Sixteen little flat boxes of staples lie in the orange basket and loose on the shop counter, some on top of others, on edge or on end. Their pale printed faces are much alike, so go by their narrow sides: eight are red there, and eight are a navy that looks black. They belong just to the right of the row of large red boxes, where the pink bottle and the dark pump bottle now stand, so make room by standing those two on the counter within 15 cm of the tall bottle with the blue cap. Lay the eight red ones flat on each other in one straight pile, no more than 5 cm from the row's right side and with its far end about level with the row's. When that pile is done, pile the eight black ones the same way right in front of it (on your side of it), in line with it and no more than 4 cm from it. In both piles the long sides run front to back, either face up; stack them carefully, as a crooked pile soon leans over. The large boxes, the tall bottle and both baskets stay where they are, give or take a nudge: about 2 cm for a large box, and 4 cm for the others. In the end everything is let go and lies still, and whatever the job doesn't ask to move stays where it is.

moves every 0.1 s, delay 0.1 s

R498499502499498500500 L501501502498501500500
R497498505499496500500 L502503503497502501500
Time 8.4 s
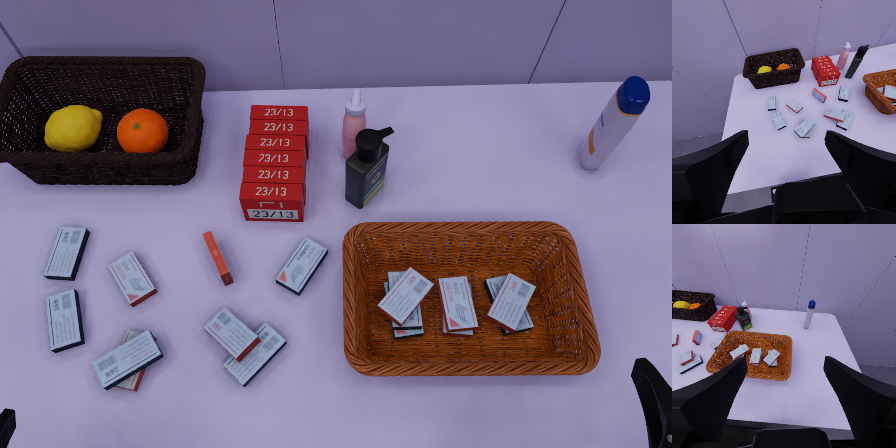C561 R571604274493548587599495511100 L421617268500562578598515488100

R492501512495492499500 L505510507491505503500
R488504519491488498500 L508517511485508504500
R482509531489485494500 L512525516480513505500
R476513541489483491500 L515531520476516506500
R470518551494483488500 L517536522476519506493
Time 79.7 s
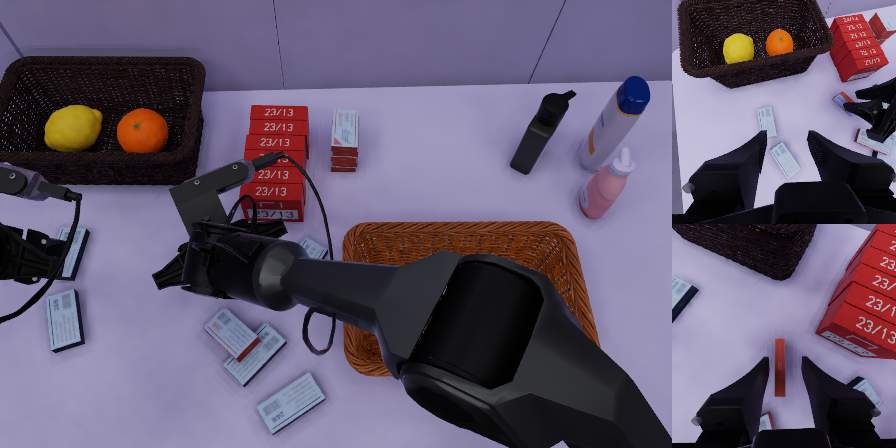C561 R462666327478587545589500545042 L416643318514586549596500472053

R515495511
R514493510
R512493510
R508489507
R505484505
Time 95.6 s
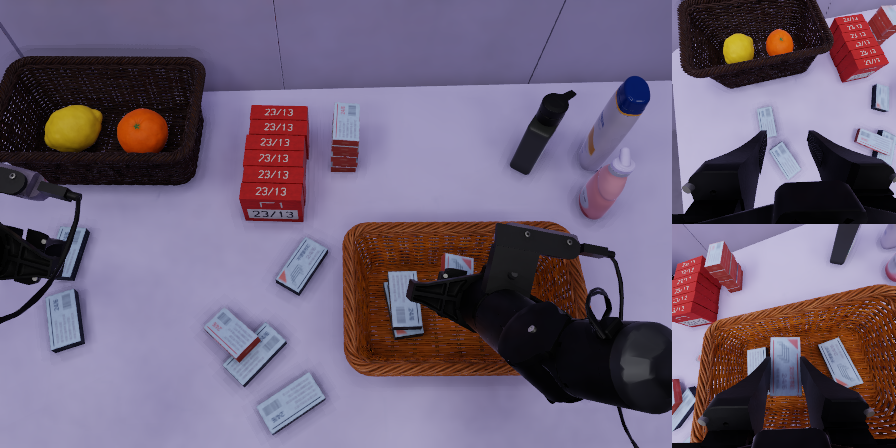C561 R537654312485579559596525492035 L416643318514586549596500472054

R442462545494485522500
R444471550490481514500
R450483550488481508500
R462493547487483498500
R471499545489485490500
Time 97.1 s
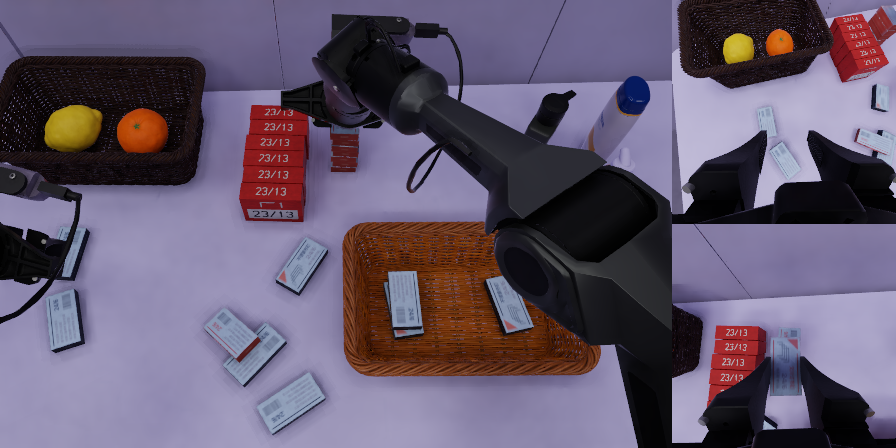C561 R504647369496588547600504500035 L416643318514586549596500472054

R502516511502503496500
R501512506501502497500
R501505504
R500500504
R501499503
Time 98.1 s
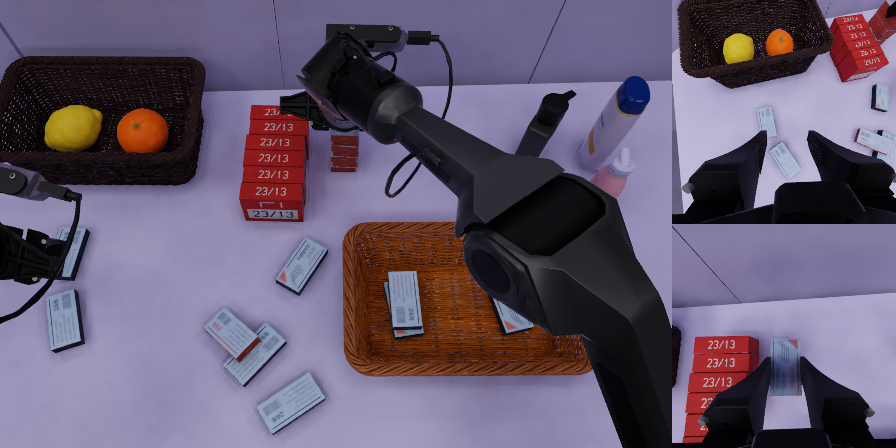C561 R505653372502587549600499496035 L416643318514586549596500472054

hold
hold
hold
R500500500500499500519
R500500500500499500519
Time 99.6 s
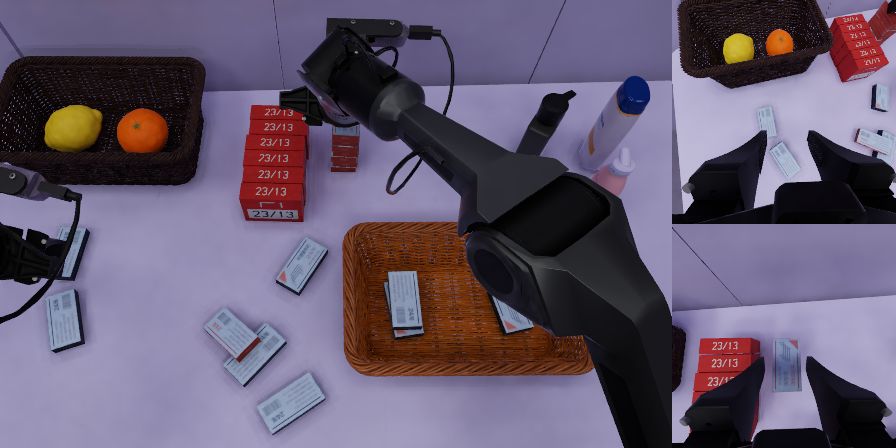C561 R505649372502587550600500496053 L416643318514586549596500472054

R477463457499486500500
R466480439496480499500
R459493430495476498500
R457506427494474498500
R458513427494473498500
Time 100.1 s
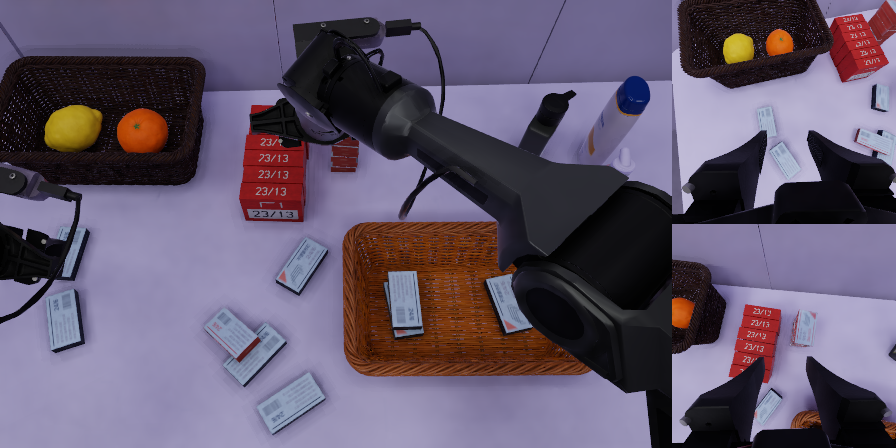C561 R495638353492588547598500518053 L416643318514586549596500472054

R459518428495473498500
R460520429495473498500
R460524430495473498500
R461526431495474498500
R463530434496476498500
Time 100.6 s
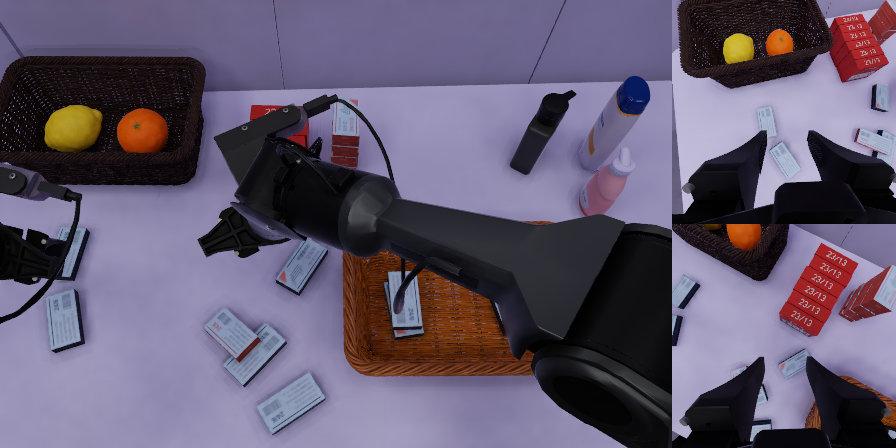C561 R479647323480592534585499552053 L416643318514586549596500472054

R465532437496478498500
R473534450496482497500
R480536460496486495500
R490531477497492496500
R496525488498496497500
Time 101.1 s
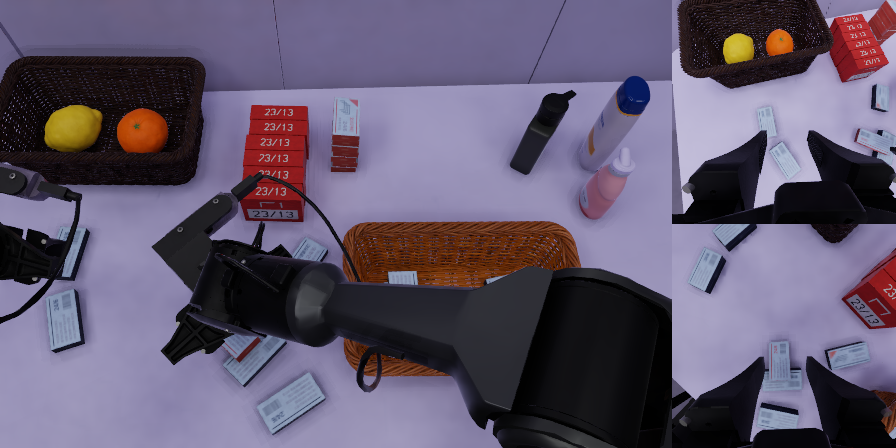C561 R467658302476594524569500572053 L416643318514586549596500472054

R498515496
R499510497
R500507498
R500506498
R500506498
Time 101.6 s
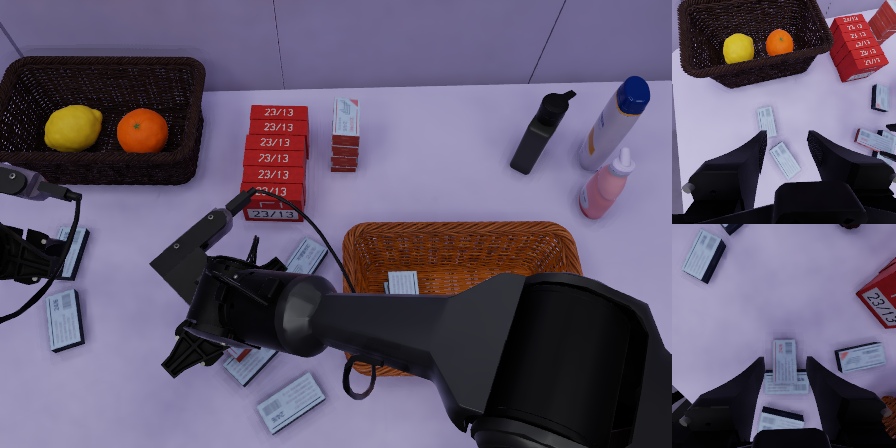C561 R466662300476594523568500573053 L416643318514586549596500472054

R500506498
R500504498
R500502498
hold
hold
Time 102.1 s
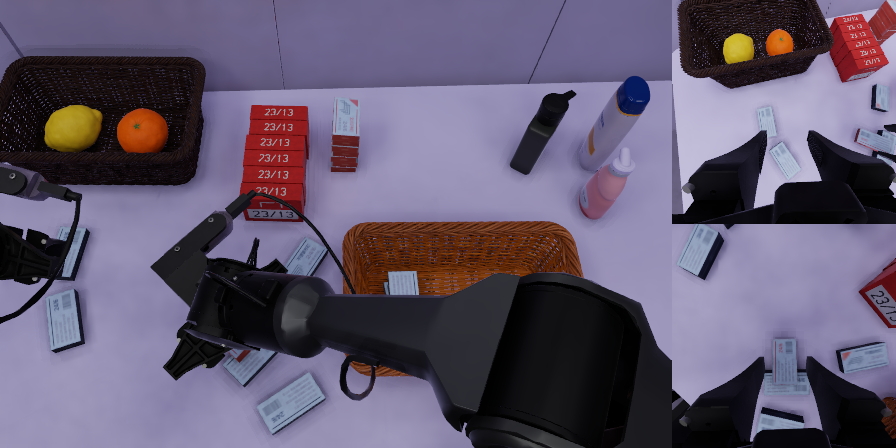C561 R467663300477595522567499574053 L416643318514586549596500472054

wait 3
R500504500
R501508501
R500515500
R501521500
R501518501
R501514502
R501507503501500500494
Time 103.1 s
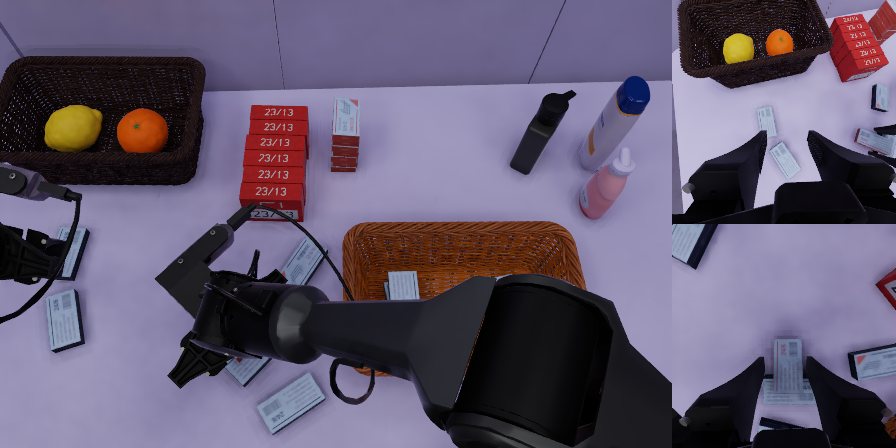C561 R466669299477595521567500575053 L416643318514586549596500472054

R501503503501500500494
R502501503
R502501503
R502501503501501500495
R502501503501501500495
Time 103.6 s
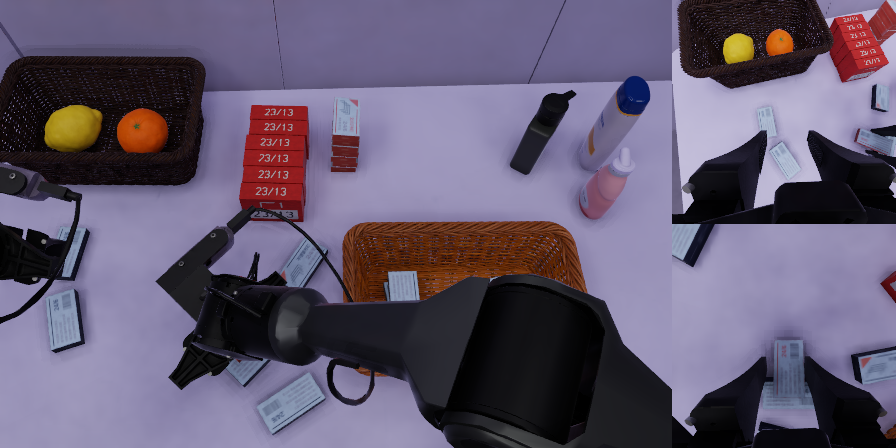C561 R466670299476595521566500575047 L416643318514586549596500472054

R502501502501501500487
R502500502500501500489
R501495501500501501494
R500489501501500502500
R499483500
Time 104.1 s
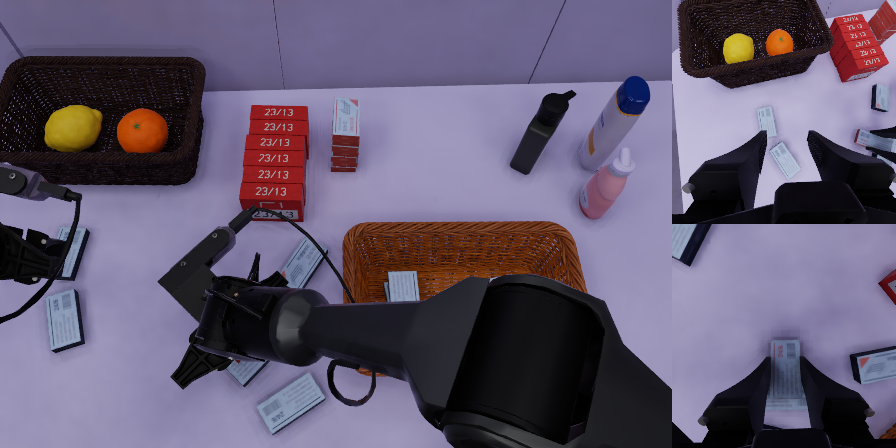C561 R466670299476595522566499575035 L416643318514586549596500472054

R499478500501500504500
R498481501501500503500
R499486501
R499491500
R499492500
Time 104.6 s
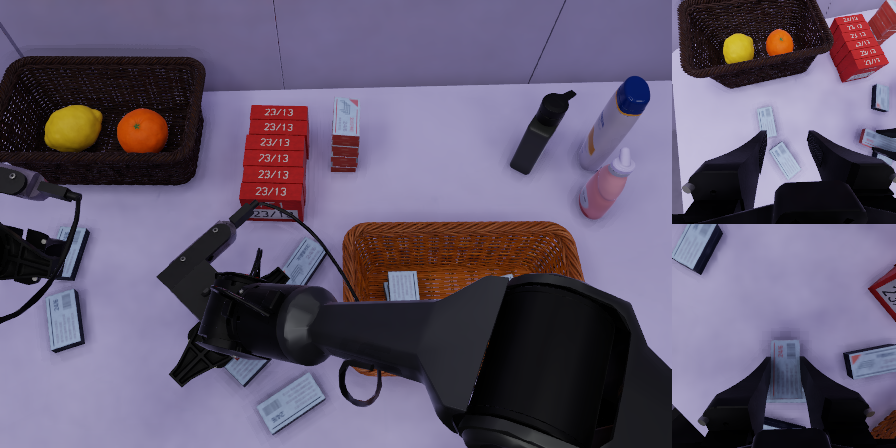C561 R466667300474594523567500575035 L416643318514586549596500472054

R499492500
R499492500
R500494500
R500496500
hold
hold
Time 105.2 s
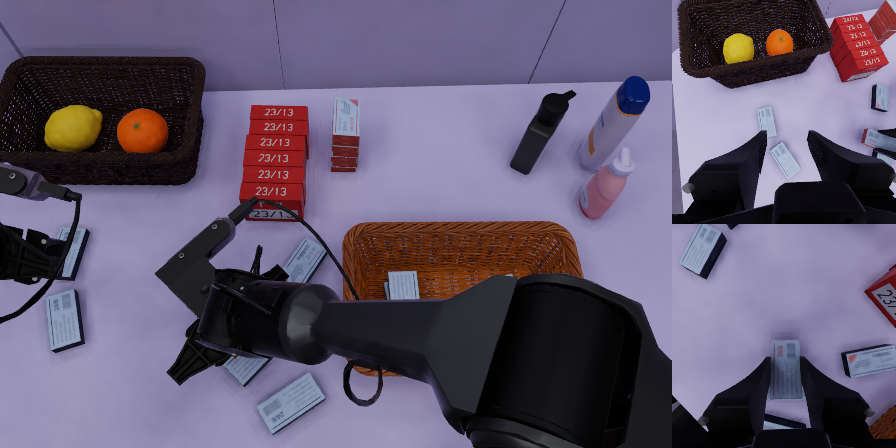C561 R466665300473594523567501575035 L416643318514586549596500472054

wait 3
R502497504500501501500
R505494508500503501500
R511487519501506501500
R517483529502509501500
R525477544503515502500
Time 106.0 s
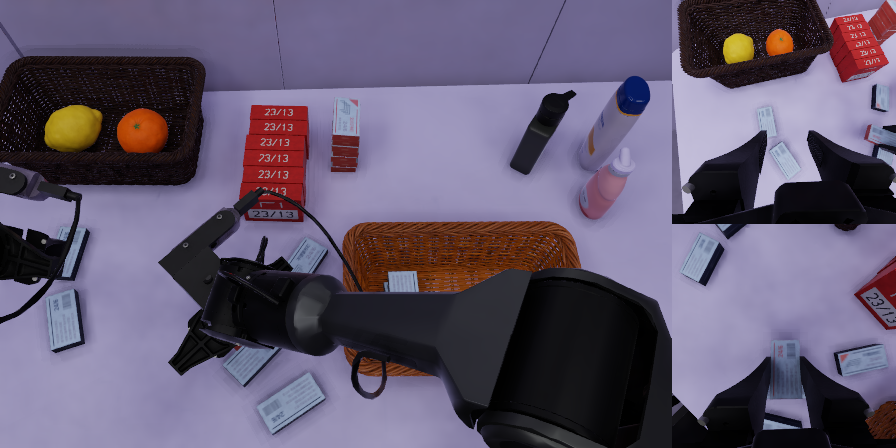C561 R468662303473593524569501572035 L416643318514586549596500472054

R529473555504519502500
R534471566505523502500
R536470572506526502500
R538472574507527502500
R538475575507528501500
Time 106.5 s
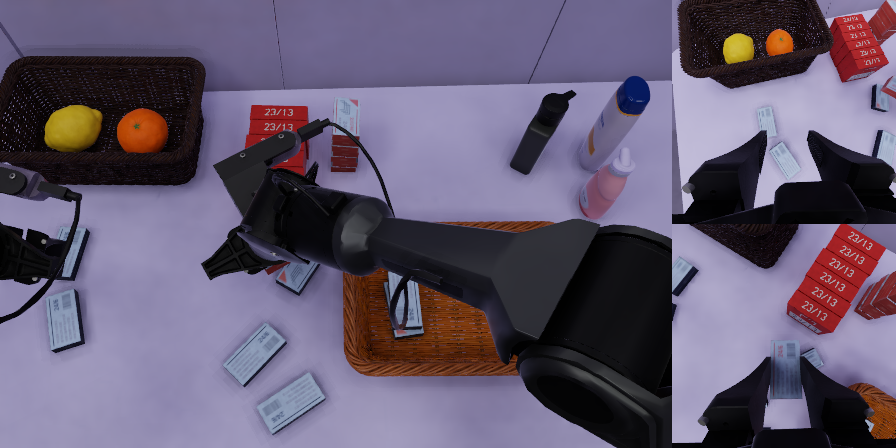C561 R481652326480591536587500550035 L416643318514586549596500472054

R539480575507528501500
R540486574507527501500
R539492569507525501500
R537495565507523502500
R531499557507519501500
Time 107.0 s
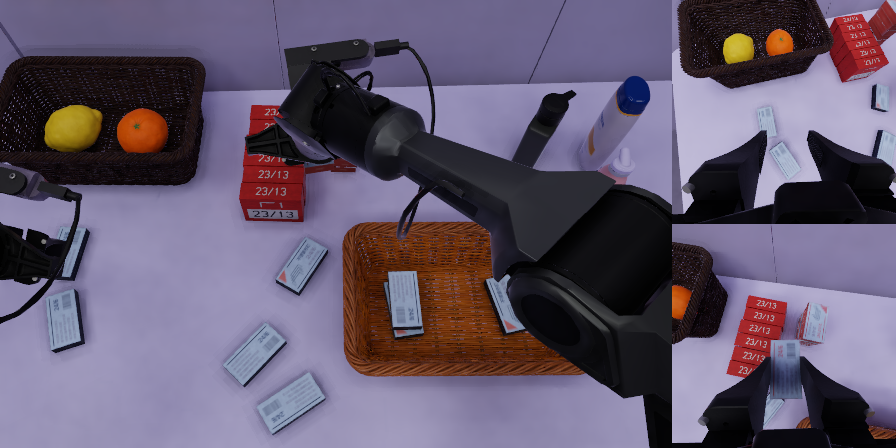C561 R496643356493587550599500515035 L416643318514586549596500472054

R527503550506516501500
R519512535504511500500
R512519524502507500500
R506520513501504499500
R502517507
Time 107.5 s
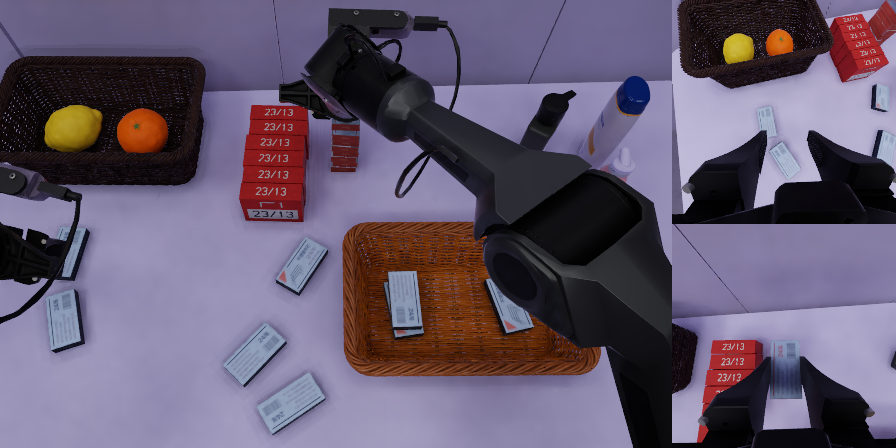C561 R505646372501584554600501496035 L416643318514586549596500472054

R499510505
R499505505
R499504504
R499504504
R499504503
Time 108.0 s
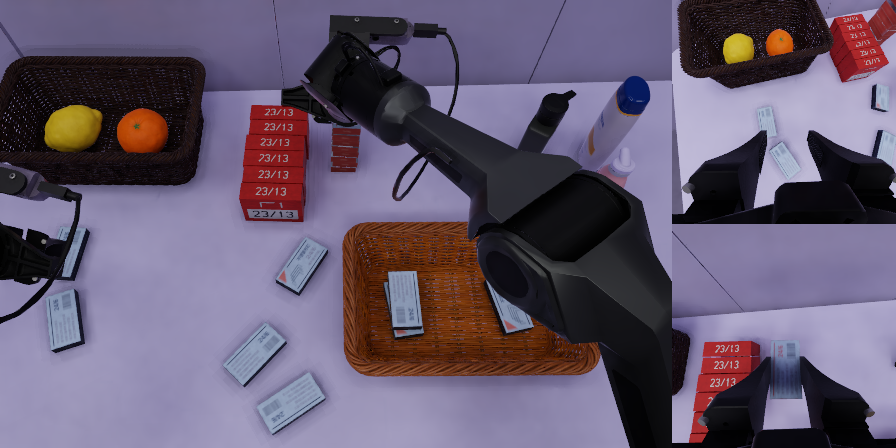C561 R505648373502584555600500495035 L416643318514586549596500472054

R499504503
R499504503
R499503502
hold
hold
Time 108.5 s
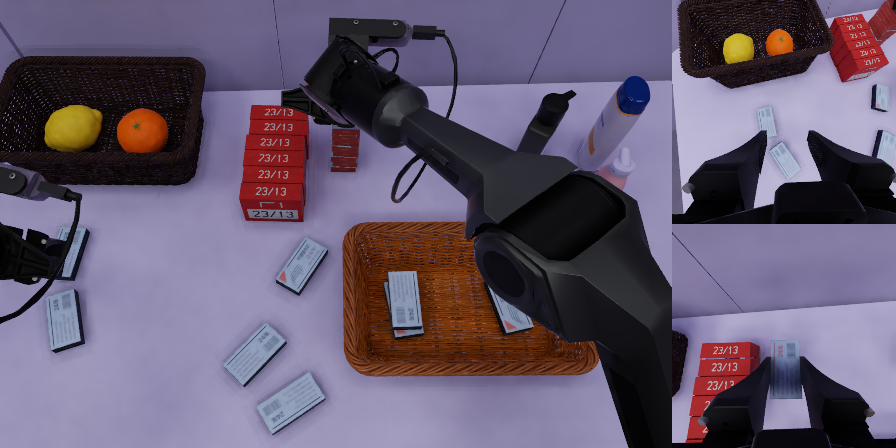C561 R505649373502583555600500496035 L416643318514586549596500472054

hold
hold
R500499500500500501519
R500499500500500500519
R500499500500500500511
hold
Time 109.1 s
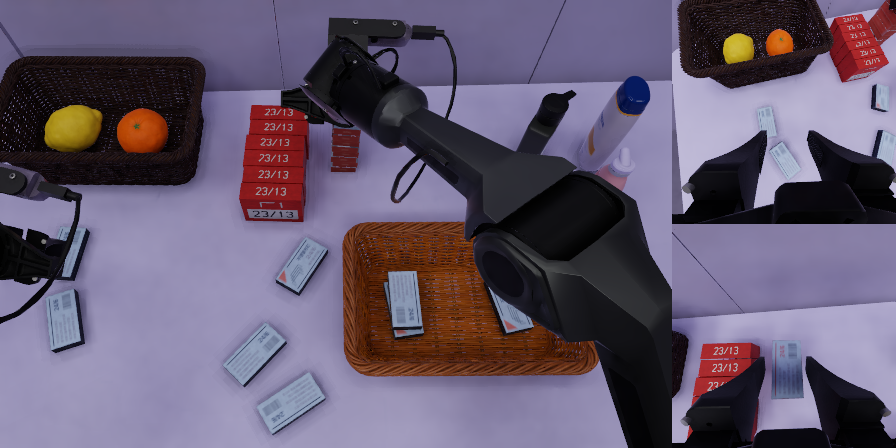C561 R505649374502583556600500496053 L416643318514586549596500472054

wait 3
R501494499
R501488499
R504477489
R506466479499499500500
R511471455496496498500
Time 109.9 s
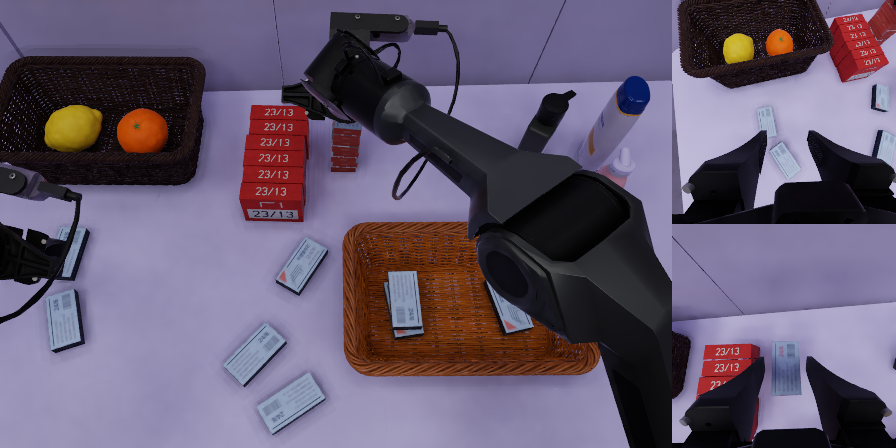C561 R506645373503583556600500495053 L416643318514586549596500472054

R515481436492495496500
R518500421490494495500
R519511416490495496500
R520521415492496500500
R521525417494497502500
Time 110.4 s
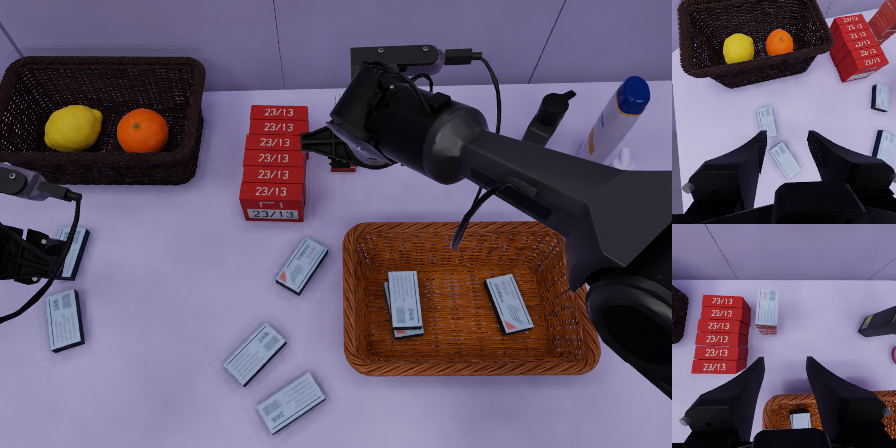C561 R514641346504588547600495501053 L416643318514586549596500472054

R520530422495498505500
R518532425494499506500
R514533439494499504500
R511533451493499501500
R506528471495499500500
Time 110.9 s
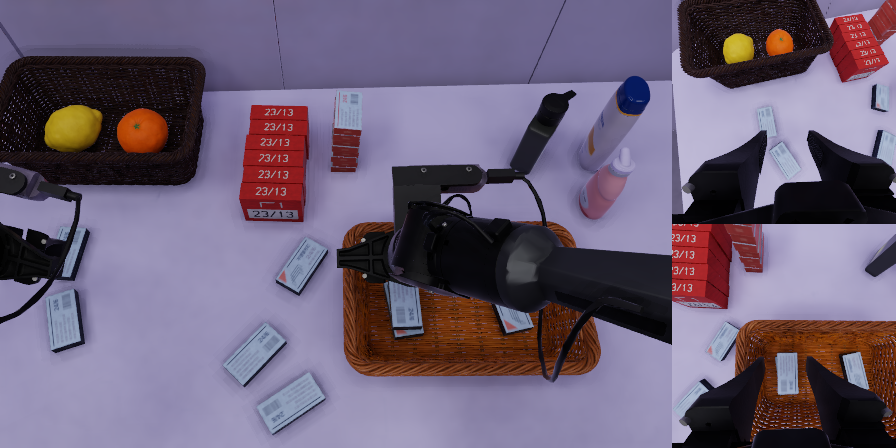C561 R522653316500592538600499502053 L416643318514586549596500472054

R503523485497499500500
R502515493
R502511495
R503507495
R504506494
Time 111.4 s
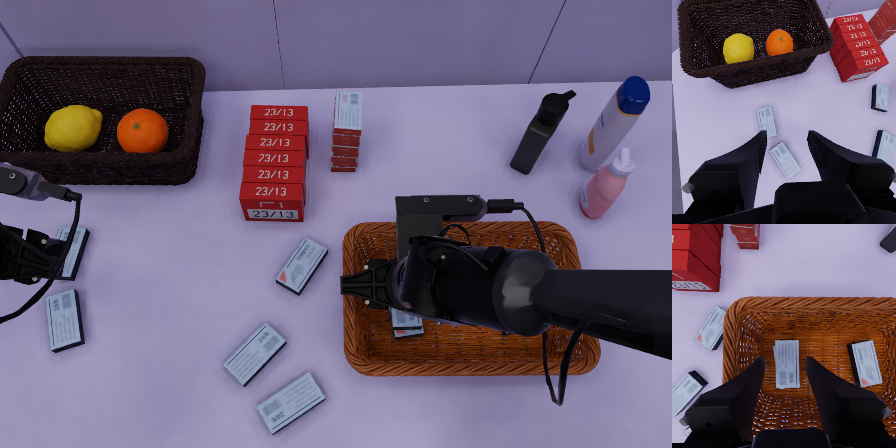C561 R523658312498593537600501502053 L416643318514586549596500472054

R504506494
R504506494
R503505495
R502503497
R500502499
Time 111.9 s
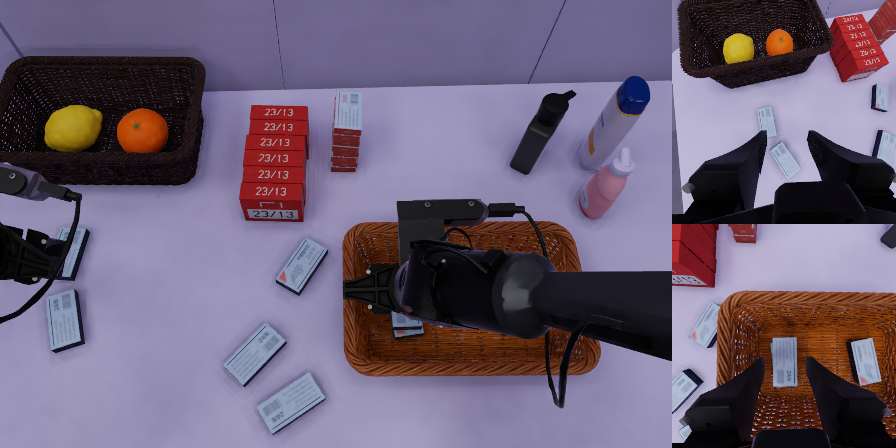C561 R523660311499593536600500503053 L416643318514586549596500472054

hold
hold
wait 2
R500503500
R500507500
R500514500
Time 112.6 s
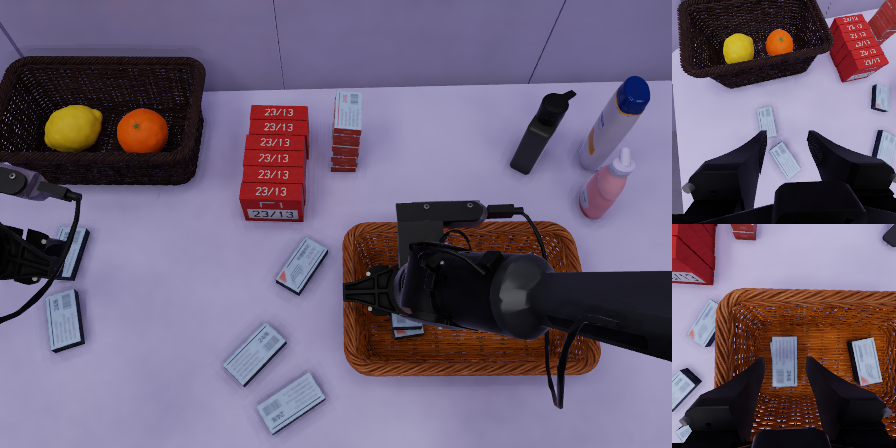C561 R523660310500594535600499503053 L416643318514586549596500472054

R500519500
R501517500499500500500
R501513500
R501507500499500500494
R501504500499501500494
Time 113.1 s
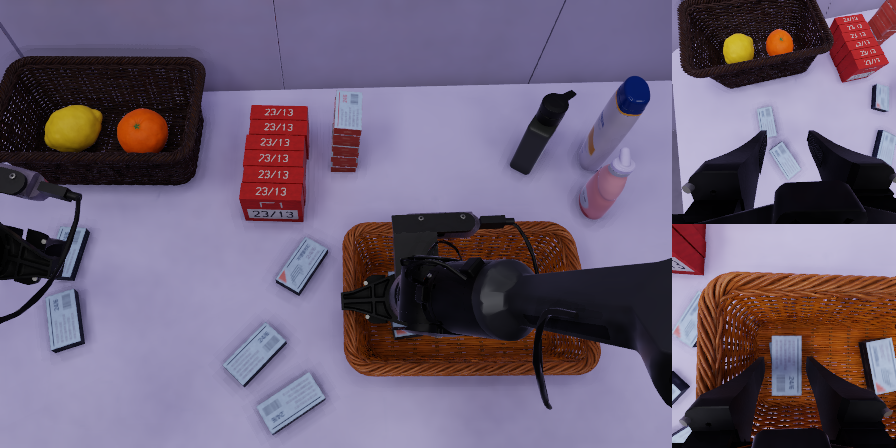C561 R523666310499594535600499504052 L416643318514586549596500472054

R502502501500501500492
R502501501500501500494
R502500501500501500486
R502501500499501500489
R502495501501501501494
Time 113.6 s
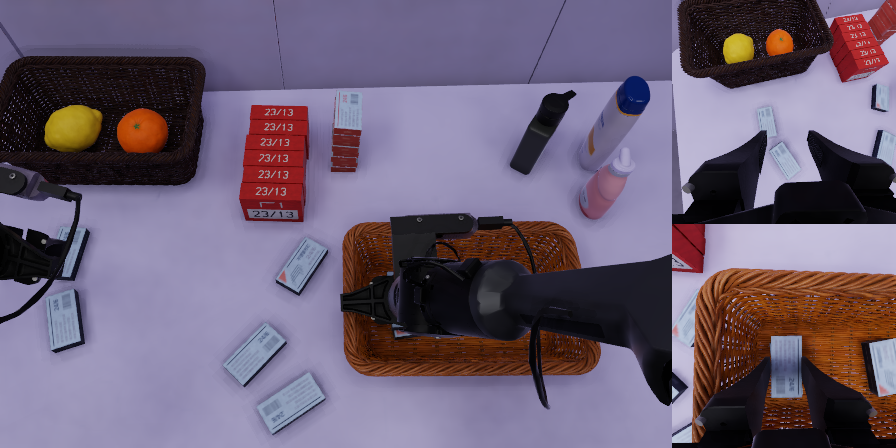C561 R523667310499594535600499505036 L416643318514586549596500472054

R501490501502501502500
R500485501503501504500
R500480501504500505500
R499483502503500504500
R499488502502500502500
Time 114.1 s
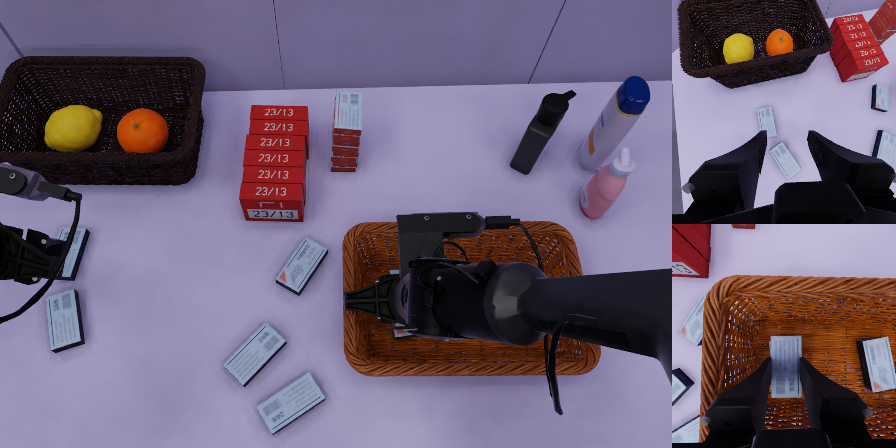C561 R523664310497593536600502504033 L416643318514586549596500472054

R499493502
R499494502
R498494502
R498494502
R498495502
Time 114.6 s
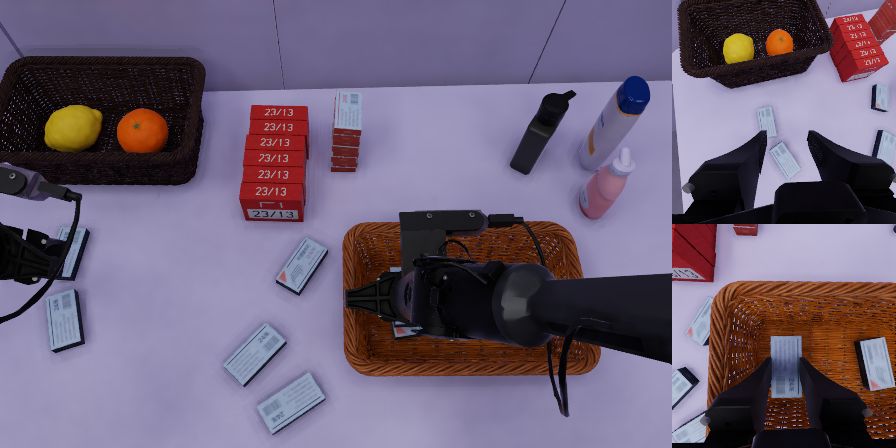C561 R523663310496593537600503504033 L416643318514586549596500472054

R499497502
R499498501
R499499501
hold
R500494501501500501500
R500489501502500502500
R501476506505501504500
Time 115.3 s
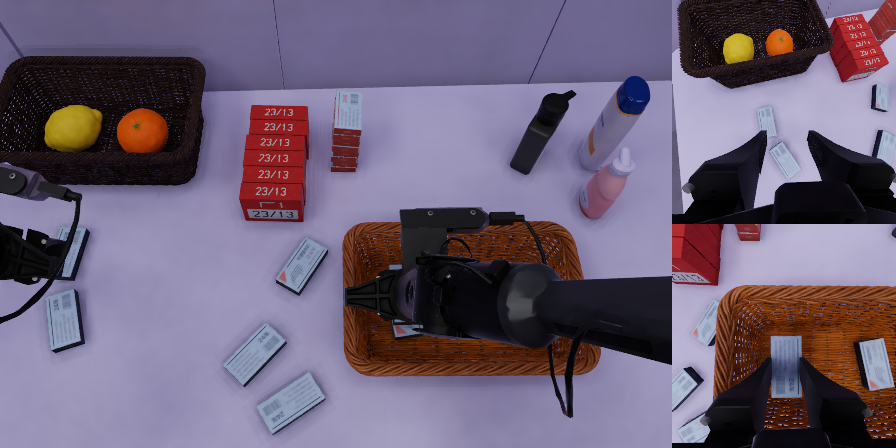C561 R523661310494592538600504504033 L416643318514586549596500472054

R503466511507503505500
R507458528508507505500
R510455543508510504500
R502466562505511501500
R495479572502511499500
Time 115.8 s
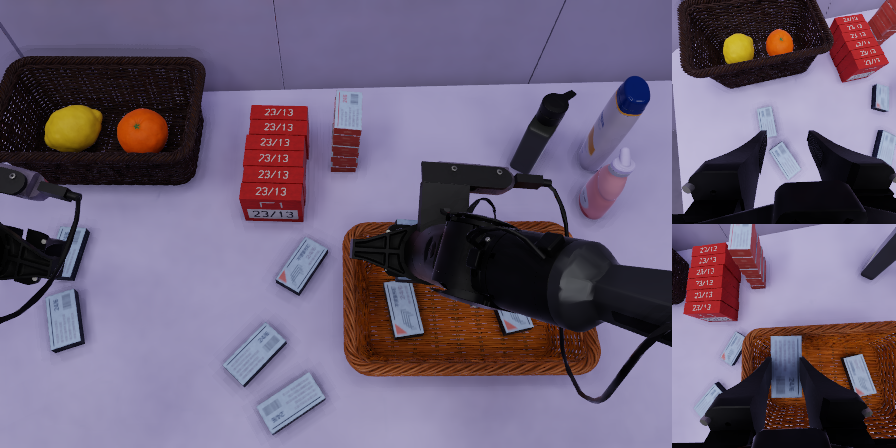C561 R524646321491587548599512497033 L416643318514586549596500472054

R477506568497505496500
R464527559493500494500
R457544541490496493500
R456551528490494494500
R466553515490495494500
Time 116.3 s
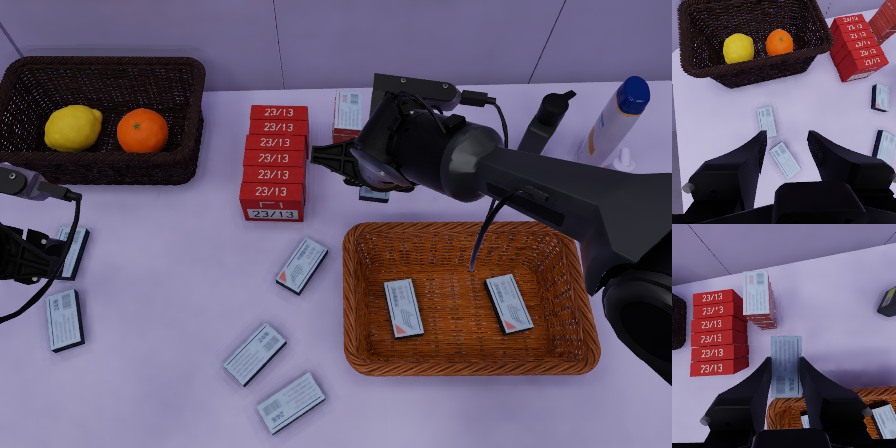C561 R512650347498589545599507491033 L416643318514586549596500472054

R474552508491495494500
R485545503493497495500
R492539500494498496500
R496528498496499498500
R497520498
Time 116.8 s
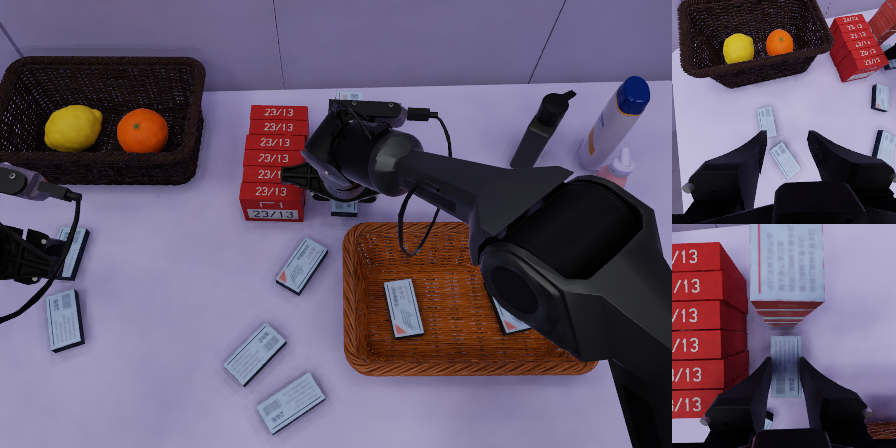C561 R504668351501594535600501495033 L416643318514586549596500472054

R498511499
R498507500
R498504501
R498504500
R498504500
R498504500
R498504500
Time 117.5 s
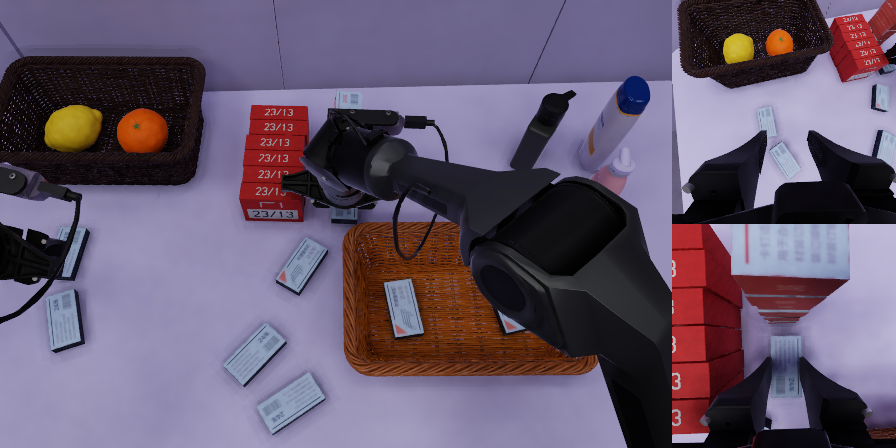C561 R505671350502594533600499495033 L416643318514586549596500472054

R498502500
R498500501
hold
hold
hold
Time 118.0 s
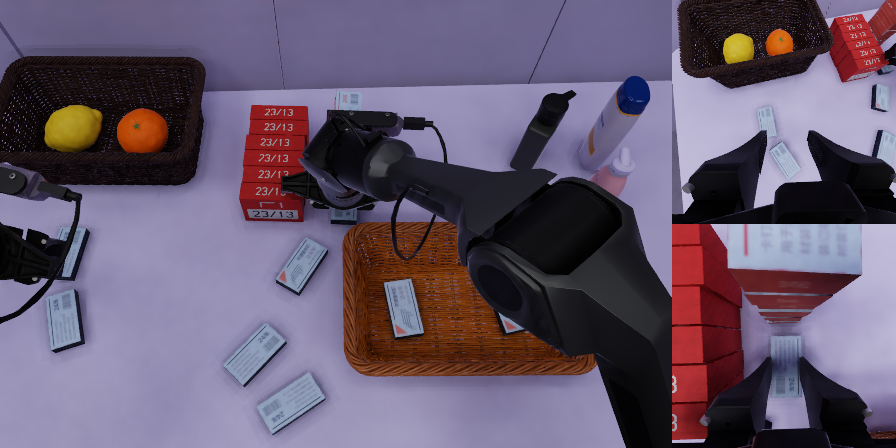C561 R504672350502594534600500495033 L416643318514586549596500472054

hold
R500501499500500500521 L499504498498498500500
R501502499500500500521 L498507496497496500500
R501502499500500500511 L496515492494491500500
R502502499 L494522488492486500500
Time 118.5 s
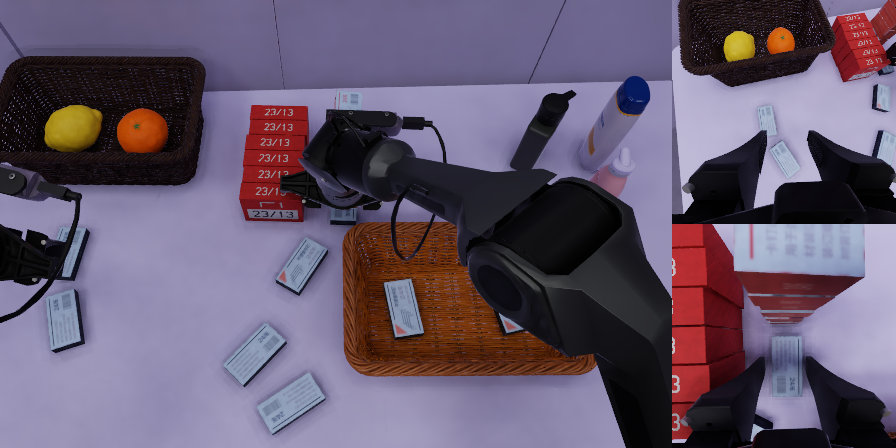C561 R504672351501594534600500496053 L416644317513587548597499474054

R503497498 L493531484490479501500
R503492498 L492536481489475501500
R504478496500500500500 L492536480491472500500
R505464495502500501500 L492534480494471499500
R509450482502498503500 L496530483498472497500
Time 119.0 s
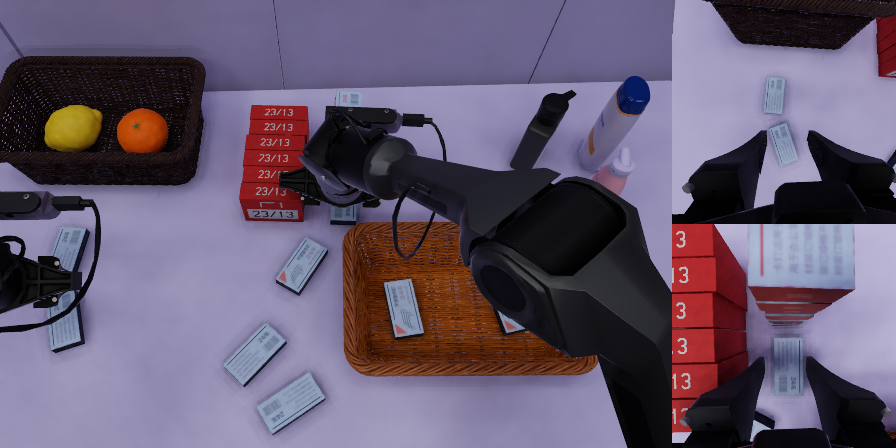C561 R503669351500594535600502496053 L413656310500592538600498504054

R515445470502496504500 L499526486500474496500
R523453451499493503500 L500521493501483498500
R528463439498492503500 L499517498500491500500
R531482429495490501500 L499511501500496500500
R532496425493490500500 L500506500
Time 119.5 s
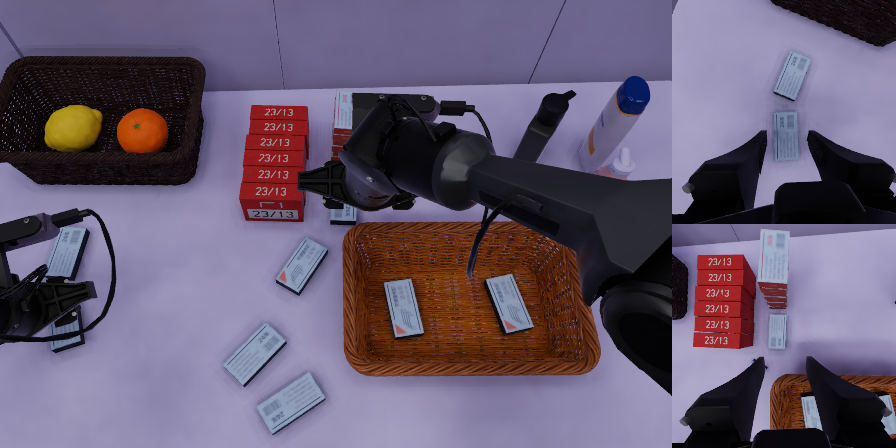C561 R511649336493593536600506503053 L412665305493593536595496530054

R530515429490490497500 L500503500
R528528435489491495500 L501503499
R520537454489494493500 L501503499
R514540469489496493500 L500503499
R508532484493498495505 L500502500
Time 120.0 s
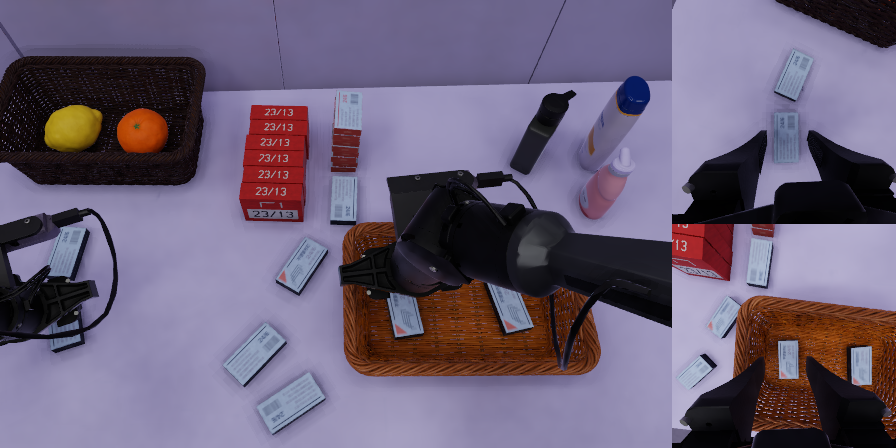C561 R521656311495597523599502514053 L412665305492593535595496532054

R506527490495499497505
R505517493497500498500
R505510495
R505506495
R506505495
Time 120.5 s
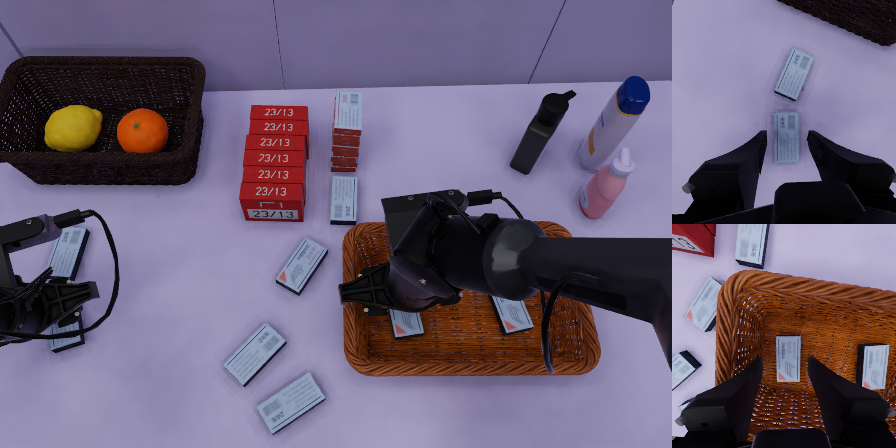C561 R522663309497598519599500516058 L412666305492593535595496531054

R506505495
R506505495
R505505496
R504503498
R502501499
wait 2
